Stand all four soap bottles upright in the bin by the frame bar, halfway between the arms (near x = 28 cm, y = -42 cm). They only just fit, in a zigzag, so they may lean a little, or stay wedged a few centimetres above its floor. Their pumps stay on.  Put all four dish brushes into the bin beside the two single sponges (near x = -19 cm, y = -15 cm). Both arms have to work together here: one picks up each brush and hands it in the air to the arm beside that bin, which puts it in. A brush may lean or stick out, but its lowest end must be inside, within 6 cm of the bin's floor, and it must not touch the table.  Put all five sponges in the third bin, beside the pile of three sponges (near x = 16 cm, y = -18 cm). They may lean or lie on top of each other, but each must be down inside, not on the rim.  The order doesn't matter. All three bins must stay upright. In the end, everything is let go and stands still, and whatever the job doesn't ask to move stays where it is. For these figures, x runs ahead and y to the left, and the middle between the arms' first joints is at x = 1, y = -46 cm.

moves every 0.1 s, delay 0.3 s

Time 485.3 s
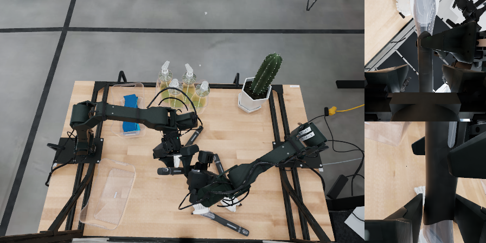C567 R506720291432560543521460589028 L501709286521537409572431489066

hold
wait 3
L500500500500500500460
L500500500500500499460
L500500500500500500460
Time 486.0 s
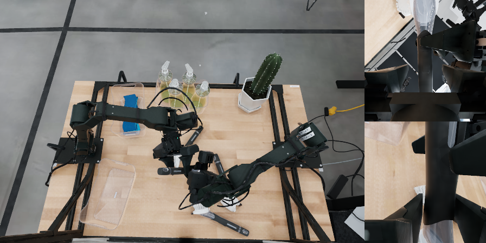C567 R507720291432560543521460589028 L501709286521537409572431489066

L500500500500500500466
L500498500500500500474
L499500500500500500474
L500500500500500500474
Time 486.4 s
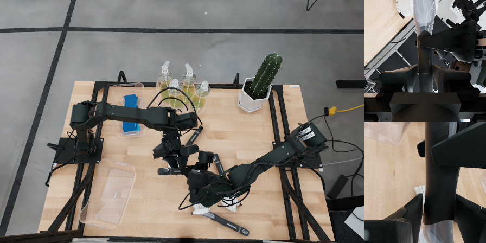C567 R507720291432560543521460589028 L501710286521537409572431489027

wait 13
R500500500500500500521
R500500500500500500521
R500500500500500500519
hold
hold
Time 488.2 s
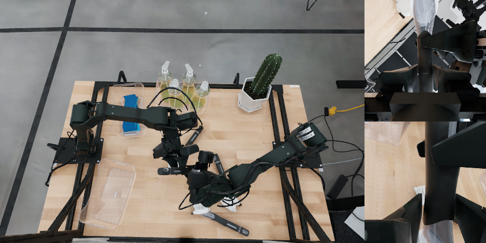C567 R507720291432559543521460589037 L501709286521537409572431489027

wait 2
R501499500
R503498499
R508494494 L491505503502500501490
R512491493 L483511505503500502490
R515490490498501499500 L467511499508501507490
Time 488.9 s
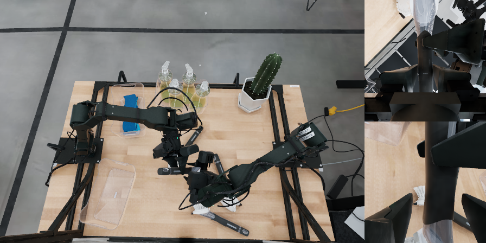C567 R507720291432559543521460589048 L501710286521537409572431489027

R517492489496502496500 L454508490513502512490
R519496483493503494500 L444501478516502514490
R520501480491504492500 L442496472517501514490
R521508475489505489500 L442492466516501514490
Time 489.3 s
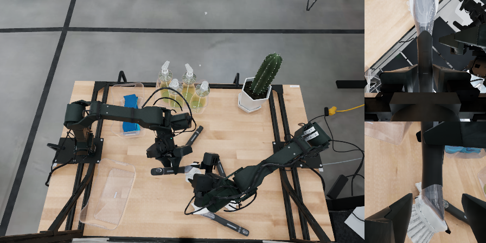C567 R512716287434562543522461590048 L489713285515548414577440480027

R521514471487506488500 L442491466516501515490
R521518468487507487500 L443491465515502514490
R521520468487507487500 L443490465515502514490
R521521468487506487500 L444492465515501514490
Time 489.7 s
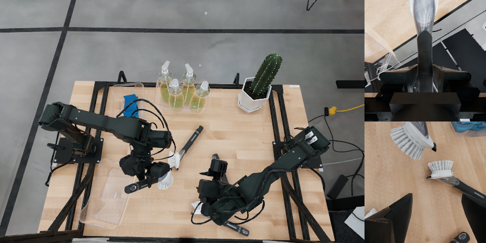C567 R521718277446576537524471593048 L466709272502568427586462467027

R520522469487506487500 L443495464514501515490
R519522469487507487500 L444504463513502516490
R519522469487507487500 L444512463511503517490
R517523471488506488500 L450525467510503518490
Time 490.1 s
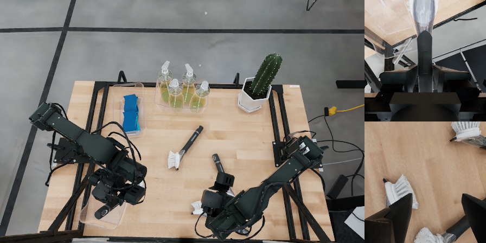C567 R530726264464589527529483594048 L443705257486581442590487459027

R516522474488506489500 L455533470508502518490
R512521479490505490500 L470538481506502514490
R510522483491505491500 L482538490504501509490
R506520488493503493500 L493531497502500504490
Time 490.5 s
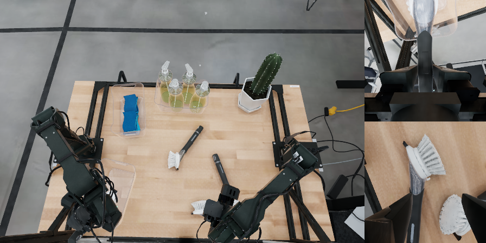C567 R536734254480597516536492593048 L425712244467582454589511456027

R504517492494503495500 L495524499
R502515496497502496500 L497519500
R500512498498501497500 L497517500
R500507499 L499509500
